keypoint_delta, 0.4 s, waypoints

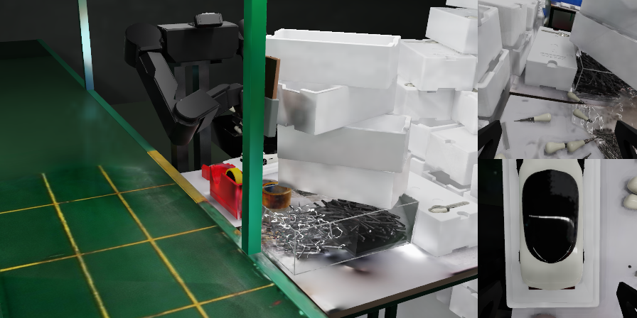R 56 657 2014, 32 93 20, 52 0 -85, 98. L 333 566 1964, 39 26 -88, -88 -19 -44, 99. Camera 793, 0 35 94, 100 0 0

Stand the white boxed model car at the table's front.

done
